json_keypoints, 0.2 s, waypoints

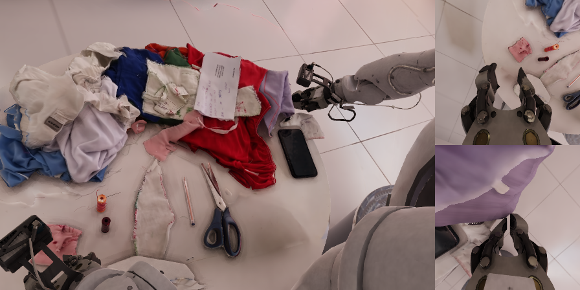R 486 -316 -3, 43 41 -80, 69 -72 0, 5. L 222 463 168, 52 24 -82, 42 -91 0, 40. Camera 62 462 822, 36 -46 -81, -44 -85 28
{"right": {"points": [434.5, -365.9, 93.0, 477.6, -307.2, -3.2, 495.1, -325.3, -3.2]}, "left": {"points": [160.1, 434.4, 266.2, 234.8, 436.2, 167.6, 209.3, 490.7, 167.6]}}

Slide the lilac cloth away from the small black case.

{"right": {"points": [430.7, -367.6, 106.7, 470.6, -312.5, 7.1, 487.6, -330.4, 7.0]}, "left": {"points": [160.0, 434.4, 266.3, 235.2, 435.3, 167.7, 208.8, 491.6, 167.7]}}
